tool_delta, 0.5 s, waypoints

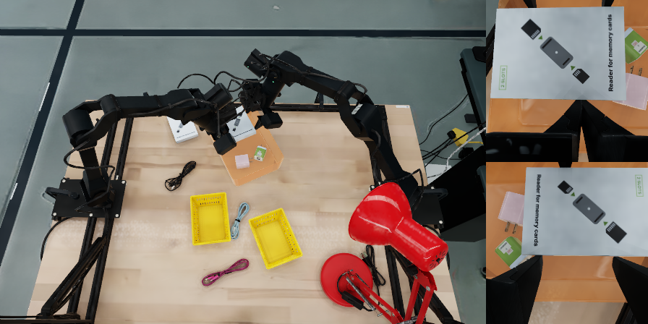R 30 922 602, -39 90 -17, -41 0 91, 61. L -58 923 546, 40 90 18, 42 -1 -91, 0. Camera 1023, 0 90 43, 100 0 0

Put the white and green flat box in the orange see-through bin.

R479499550500500499501 L478500547500500500500
